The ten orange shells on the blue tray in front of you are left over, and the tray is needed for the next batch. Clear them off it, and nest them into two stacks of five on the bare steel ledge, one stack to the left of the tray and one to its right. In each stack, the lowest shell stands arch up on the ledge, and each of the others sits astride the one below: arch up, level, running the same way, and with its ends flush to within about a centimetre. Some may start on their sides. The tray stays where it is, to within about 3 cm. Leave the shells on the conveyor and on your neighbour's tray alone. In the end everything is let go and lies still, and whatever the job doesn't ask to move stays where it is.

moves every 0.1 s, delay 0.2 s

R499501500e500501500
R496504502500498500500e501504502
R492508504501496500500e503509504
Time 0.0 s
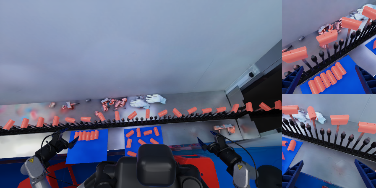C563 R608747293468560574592499540102e607711180 L378748297539557572588500452102e393722199

R488513505501494500500e504514507
R483516507502491500500e505519509
R478519509503489500500e507522513
R472521511503487500500e507525516
R466523513503485500500e508528520
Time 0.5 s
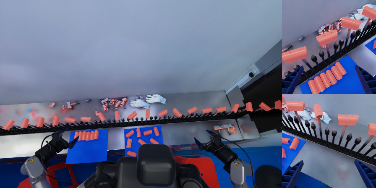C563 R602753295462558572587497549102e609717183 L378748297539557572588500452102e393722199

R460524514504483499500e508530524
R454524514505480498500e508530528
R449523514505478498500e508531532
R445522514506476497500e507530537
R440521512508474495500e505529540
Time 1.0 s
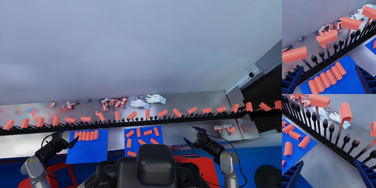C563 R584766301444556561569491572102e613731194 L378748297539557572588500452102e393722199

R437520509509472494500e504526543
R435518506509470493500e502523547
R436517503510469492500e501520550
R438516499512468490500e499516551
R442517495513467489500e497512551
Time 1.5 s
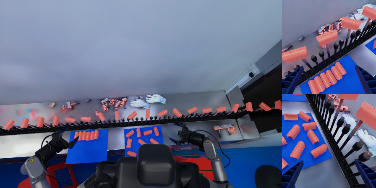C563 R554777306426557537526474593102e615744215 L378748297539557572588500452102e393722199

R447517492514466487500e495508552
R454518490515467486500e494503552
R461518489516467485500e493498551
R470519489516467484500e491494550
R478519491516467483500e490491549
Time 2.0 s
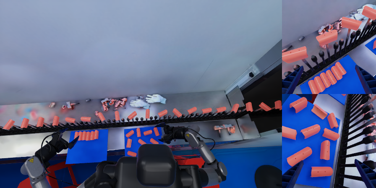C563 R528787303428569509465453581102e612749241 L378748297539557572588500452102e393722199

R486520494516468482500e489487546
R493519498516470482500e489485543
R500518502515472482500e489482538
R506516505515473482500e489481535
R511514508515475482500e490480531
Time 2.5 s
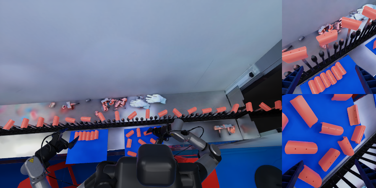C563 R520797300452587497417455532102e607743264 L378748297539557572588500452102e393722199

R514511511513477483500e490480527
R515508513512480484500e491480524
R516506515511483485500e492481520
R516504514510484487500e493483516
R515502514508487489500e494485513
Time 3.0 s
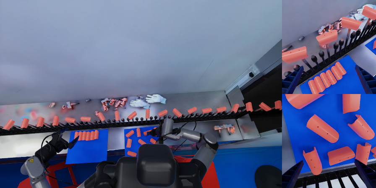C563 R526803305480598505403480487102e602734278 L378748297539557572588500452102e393722199

R513501512506490490500e495488510
R509500509505493493500e495491508
R505500505503496496500e498495504
R502500501e499498502
hold
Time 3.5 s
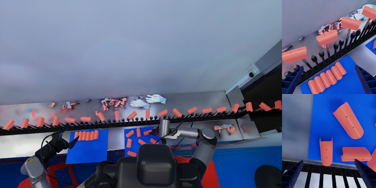C563 R531804311494599514405498469102e600728283 L378748297539557572588500452102e393722199

hold
hold
hold
R501504501500501500460
R502508502500502500460
R502507500499501500460e500489504
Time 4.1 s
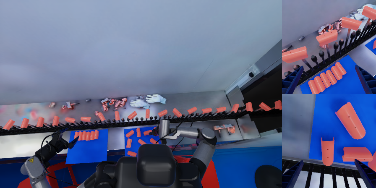C563 R532804311495599515405500468096e599727284 L378748297539557572588500452102e393722199

R500507500499500500471e499485507
R502507504501501499483
R501509502501501500493
R499508500e498491505
R500508500e497488507
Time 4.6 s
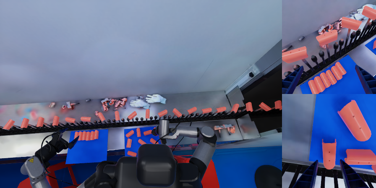C563 R532808312495599516405500468042e599725285 L378748297539557572588500452102e393722199

R503506503
R502506502
R500505501
R499505500e496493505
R499505500e496491505
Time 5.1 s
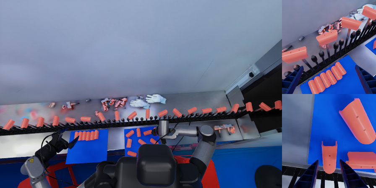C563 R532811312495599516405500468042e598722287 L378748297539557572588500452102e393722199

R501504501
R501504501
R500503501
R500504500
R500504500
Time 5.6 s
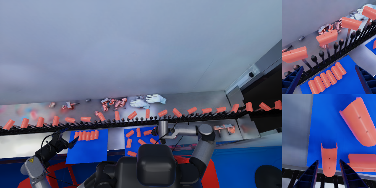C563 R532813313495599516405500468042e597721288 L378748297539557572588500452102e393722199

R499504499e496495504
R499504500e496494504
R500504501
R500504501
R499504500
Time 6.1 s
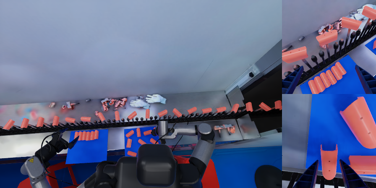C563 R532815313495599516405500468042e596720289 L378748297539557572588500452102e393722199

R499503499
hold
hold
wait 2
R500500500499501500480
R500500500499501500480
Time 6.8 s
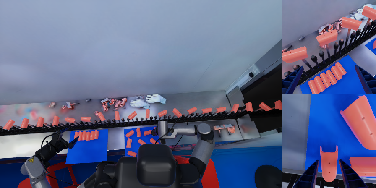C563 R532816313495599516405500468042e596720289 L378748297539557572588500452102e393722199

R500493501500500500488
R500487501500500500492
R500483501500500500492
R500486502501500500492
R500492502
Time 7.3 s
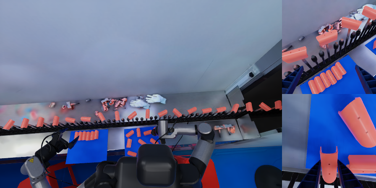C563 R532813312495599514405500469030e596719289 L378748297539557572588500452102e393722199

R501497501e500494502
Re499494502
hold
hold
hold
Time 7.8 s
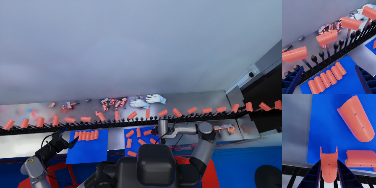C563 R532810313495599516405500469030e596716290 L378748297539557572588500452102e393722199

hold
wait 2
R508502499499502500490e507501496
R527505496499508501490e523504483
R549509491499514502490e540505468
R563510485499516500490e546502459
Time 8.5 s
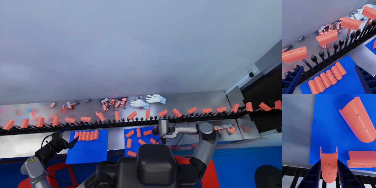C563 R535811313495599515404500472030e599716287 L378748297539557572588500452102e393722199

R563508483499515498490e540499459
R543505486499510498490e526497471
R519502493500504500490e511498486
R503500498
hold
